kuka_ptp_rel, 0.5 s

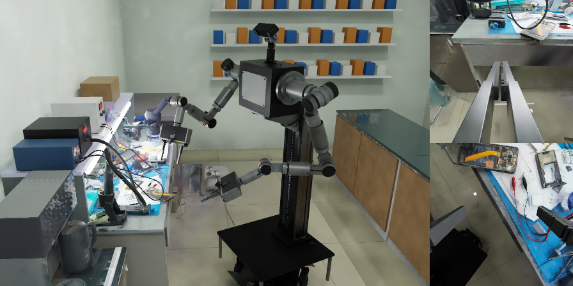R joints 132 -91 -101 -85 19 100 -19, 565 -152 121, 37 28 -88, 61 -80 1, 92. L joints -67 -90 122 -112 20 30 -11, 533 187 51, 80 -38 -47, -41 -91 2, 3. Torso joints 666. Base. Camera 1148 1543 861, -42 -84 -34, -90 44 0

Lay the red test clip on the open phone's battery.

L: GRIP(2.7)
SET_base({forward 24.3, left -0.9, turn_left 0.66})
